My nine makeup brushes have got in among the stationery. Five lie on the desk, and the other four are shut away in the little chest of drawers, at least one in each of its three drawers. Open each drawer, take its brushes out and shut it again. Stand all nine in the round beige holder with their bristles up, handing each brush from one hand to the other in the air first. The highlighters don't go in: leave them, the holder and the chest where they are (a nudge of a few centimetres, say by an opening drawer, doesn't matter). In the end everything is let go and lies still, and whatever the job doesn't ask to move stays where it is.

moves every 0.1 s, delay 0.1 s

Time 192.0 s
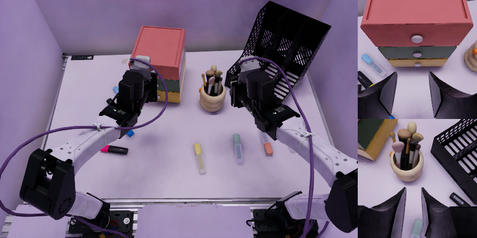C558 R541682393476540589597500526022 L467683402514531594599501485048

R500494500 L502491501
R500494500 L501495500
R500494500 L500498500
R500494500
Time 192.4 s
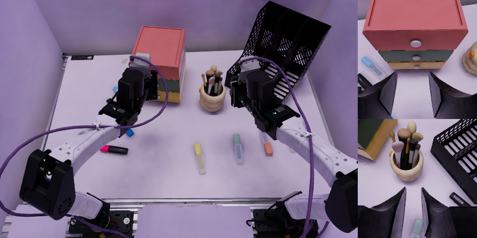C558 R541682393476540589597500526022 L468681402514529595599501485048

R500494500
R500495500
R500496500
R500498500
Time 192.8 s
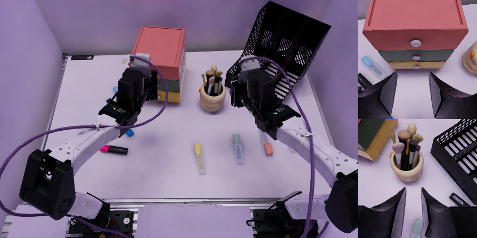C558 R541681393476539589597501526022 L468681402514530594599501485048

hold
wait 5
R489500506503492502505
R478500512507484503505
R469506522511474504513
